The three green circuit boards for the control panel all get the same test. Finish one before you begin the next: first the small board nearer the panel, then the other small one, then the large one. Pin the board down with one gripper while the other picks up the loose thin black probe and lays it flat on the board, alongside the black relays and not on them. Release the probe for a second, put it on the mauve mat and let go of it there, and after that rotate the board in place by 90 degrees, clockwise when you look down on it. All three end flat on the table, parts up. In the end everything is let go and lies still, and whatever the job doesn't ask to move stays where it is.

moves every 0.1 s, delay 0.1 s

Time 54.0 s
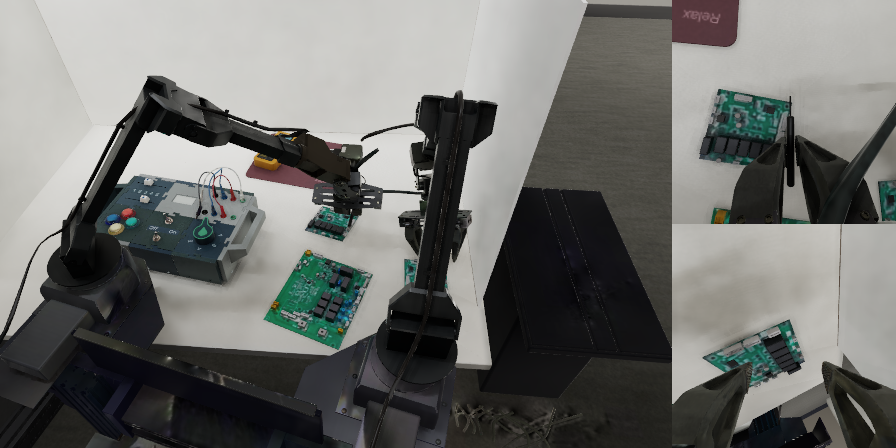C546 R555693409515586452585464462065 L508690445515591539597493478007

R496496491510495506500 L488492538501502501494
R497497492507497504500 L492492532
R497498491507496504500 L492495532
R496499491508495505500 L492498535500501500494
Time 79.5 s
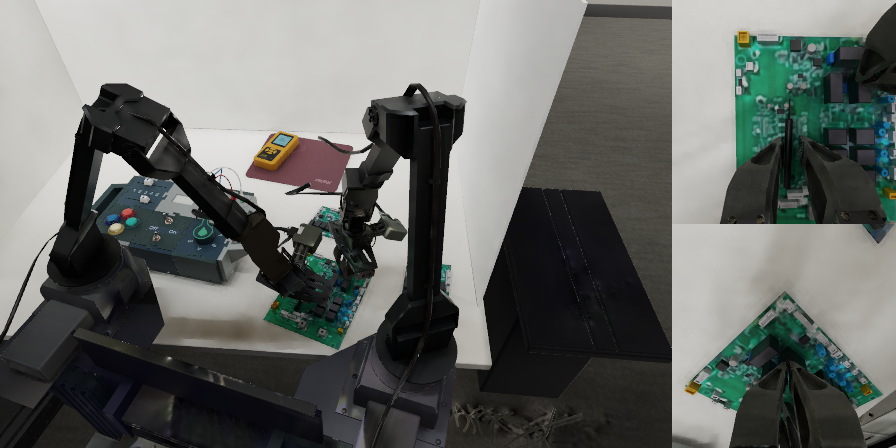C546 R505697400491599492536495407000 L483701394518591538591499458014

R500502499 L499503500500500501487
R500502499 L498503501500499501494
R501503499 L498503501500499501494
R501503500 L498503501500499501494
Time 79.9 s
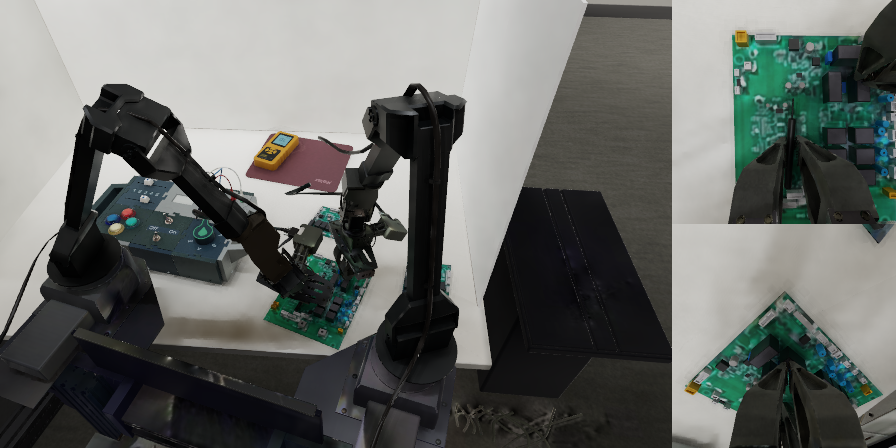C546 R505697400491599492536495407000 L483701394519590538590499457007

R500503499 L497496501
R500502499 L497489501
R501502499 L496475501
R501503499 L494462501
R500503499 L493460512500501498494
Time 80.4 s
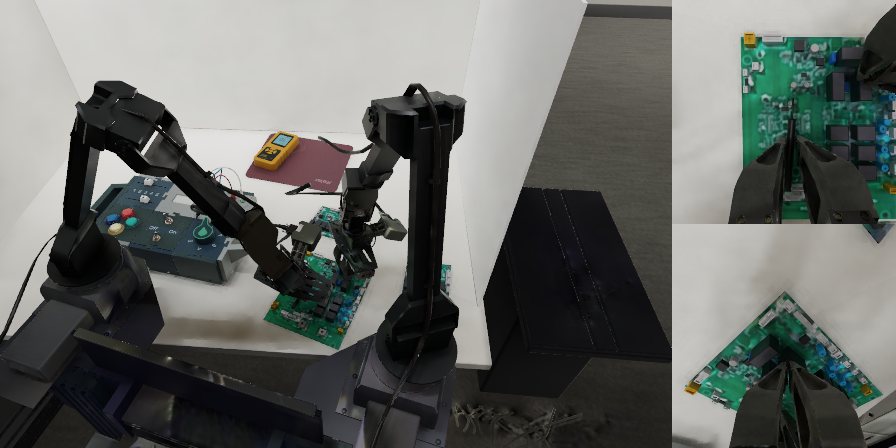C546 R505697400491599492536495407000 L481696394517591538591501458007

R501503499 L491465524
R501502499 L490470532
R500502499 L494477539499500499494
R500503499 L498484541
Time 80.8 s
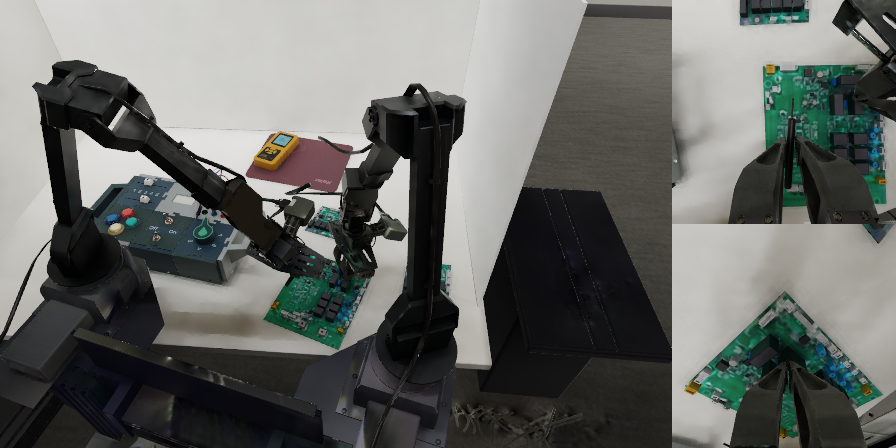C546 R505697400491599492536495407000 L478686404518591538590501455007

R501503499 L500488543
R501503499 L501491530
R500502499 L505491530500500498494
R500502499 L509491534500502497494
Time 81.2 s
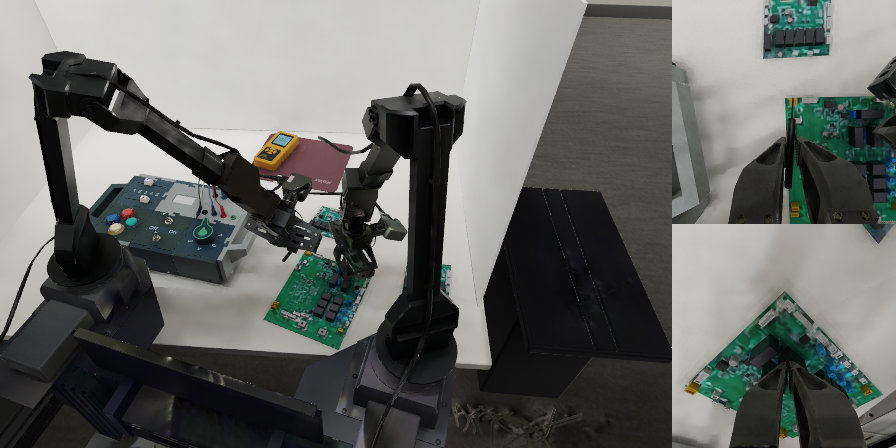C546 R505697400491599492536495407000 L477685415517591537589502454007

R501503499 L510491543500501497494
R501503499 L507493534
R500498499 L508495532
R500494499 L510496535500502498494
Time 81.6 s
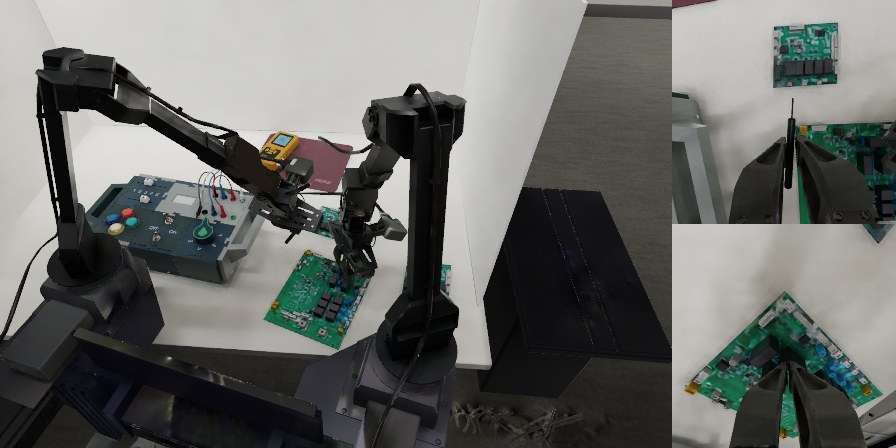C546 R505697400491599491536495407000 L478683426518591537589501454007

R501490499 L511497543
R500490500 L507497534
R500491501503496500540 L508497534
R500492501504492499540 L511497536501501498494
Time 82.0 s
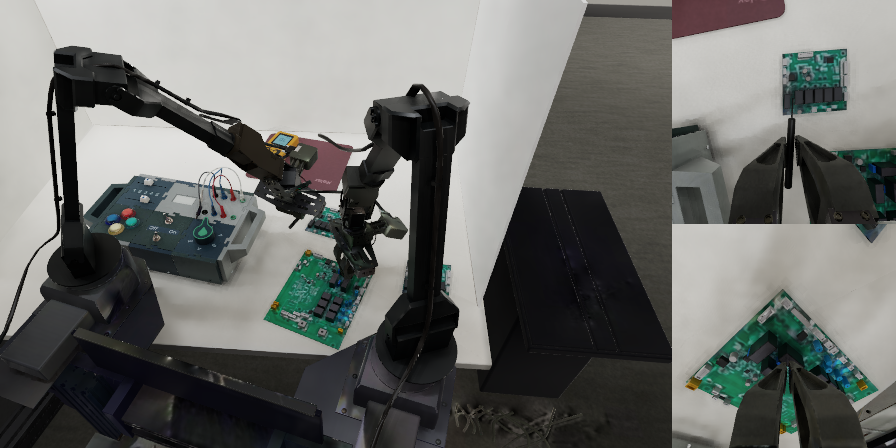C546 R505695400491599491537495407010 L480684437518592536588501453007

R500492499504488499540 L512498544501502497494
R500495497503491499538 L509497535
R500496497503490499525 L509497535
R499497497503488499511 L511497538
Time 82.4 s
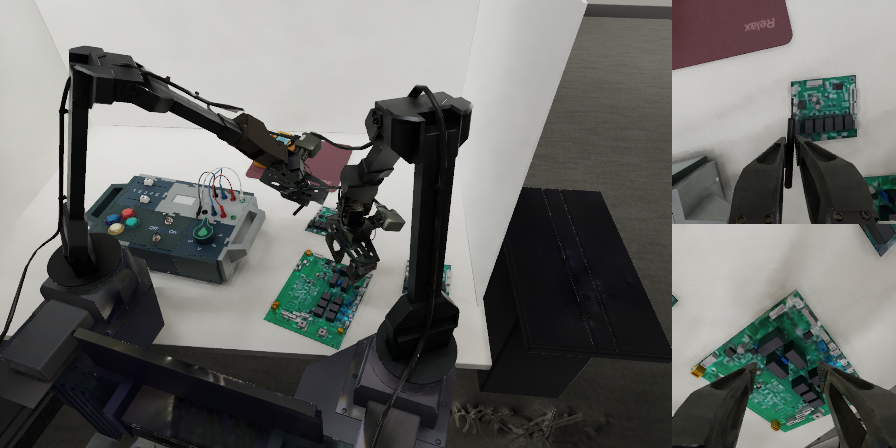C546 R505693401493600495547499412066 L482685448519591536587501451007

R499496497503485498500 L512498544500501498494
R499497496502490499500 L508496535
R499497496502490498500 L508496536
R499497496503488498500 L511497538
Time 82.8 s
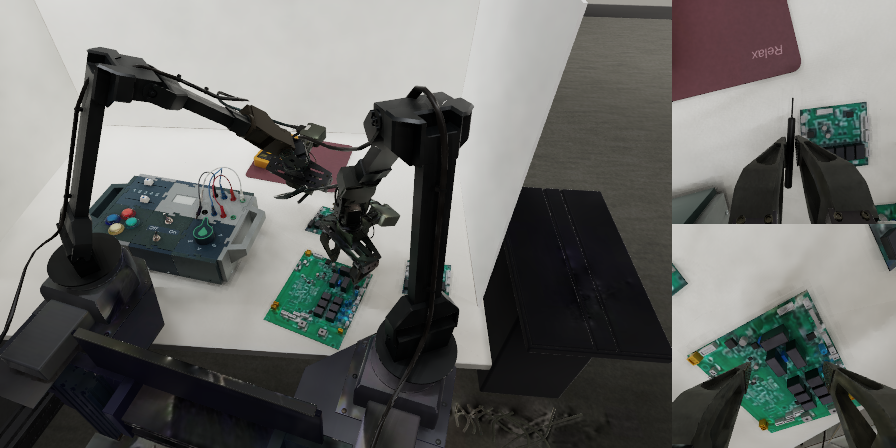C546 R504693401495600497559501419067 L484687459519592534587500450007

R498497497504485498500 L513498545502501497494
R499498497502490499500 L508496536502500497494
R499499497502490498500 L508496536501500497494
R499499497503488498500 L511497539
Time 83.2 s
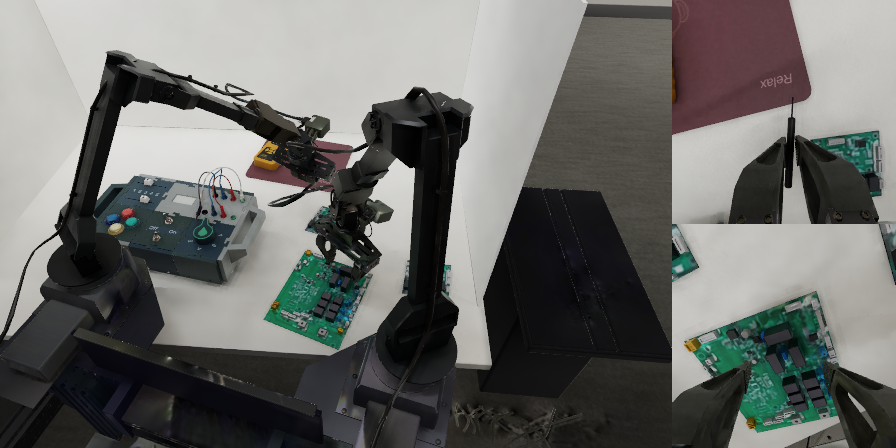C546 R504692401497600499569502428067 L486689470520592534586500449007

R497499496503485498500 L511499545501501498494
R499499496502490498500 L507496536502500497494
R499499497502490498500 L507496537502500497494
R499500497502488497500 L510498540502500497494
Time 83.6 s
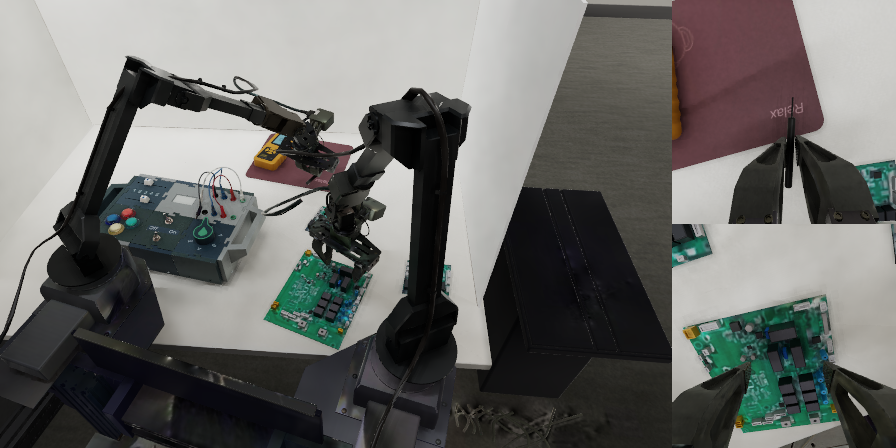C546 R502692401500600502580502440067 L489692483521592533585500447007

R499501497503486497500 L511500545502501497494
R500501496502489498500 L507497536502500497494
R500503496502490498500 L506501530502499497494
R501504496501490498500 L508503526502500497494
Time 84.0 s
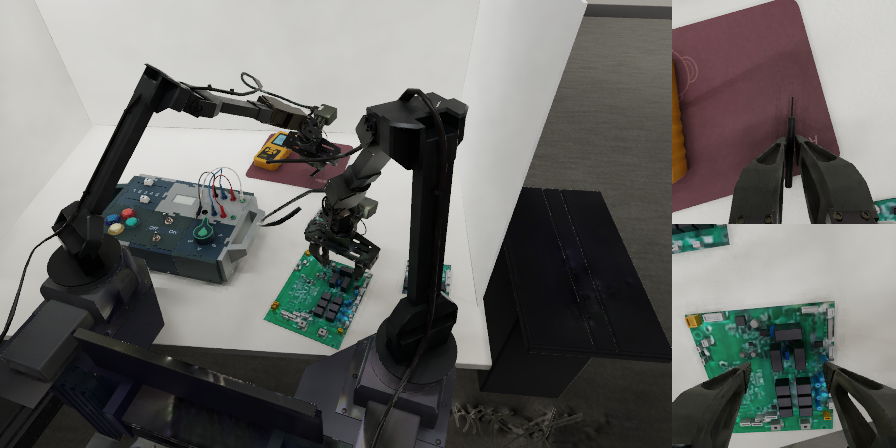C546 R502692402501600505586502449067 L490696492521592533585500447007

R501506496501490498500 L508505524503501498494
R502506495500492498500 L506502522503500498494
R501509495500495498500 L505497517503500497494
R501511495 L505493513503500497494
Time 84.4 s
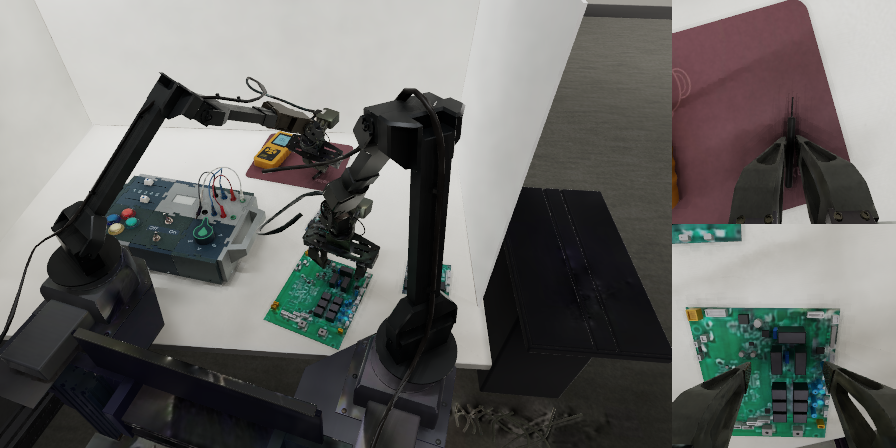C546 R502694402502600507591501458067 L491701496521592532584500446007

R501512495 L505492511503500497494
R502511496 L504493510503500497494
R502507496 L504493509502500497494
R502507495 L504492509502500497494
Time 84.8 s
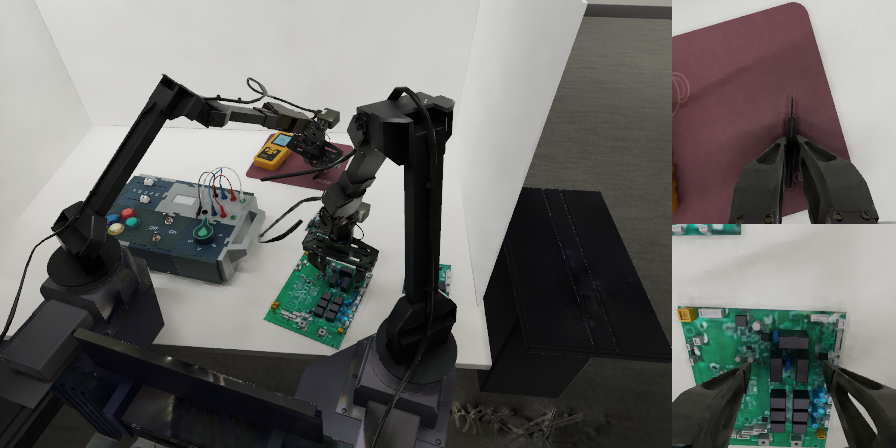C546 R502697402503600507591500459067 L491701496521592533584500446007

R502508495 L502493509
R502510495 L503492509502500498494
R502507496 L502493509502500498494
R502504495 L502492509502499498494
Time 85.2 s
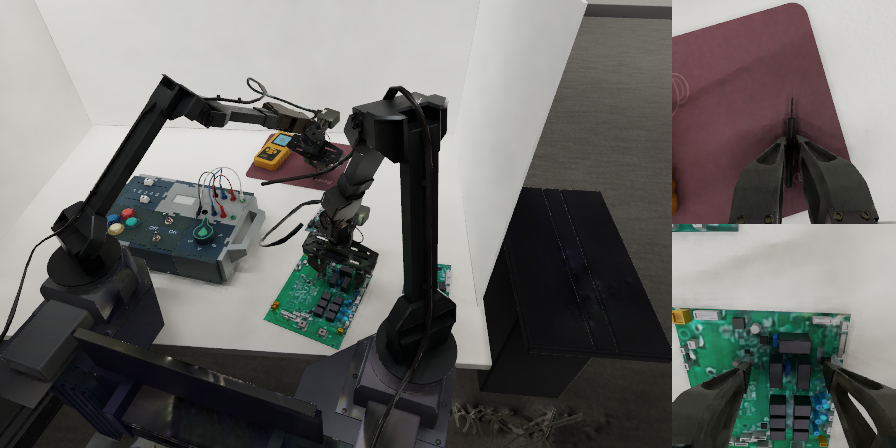C546 R502700402503600507591500459067 L492701496522592533584499446007

R502502495 L502492508502499498494
R502501495 L503492509503499498494
R502501495 L502492508502500498494
R502501495 L503492508502500498494
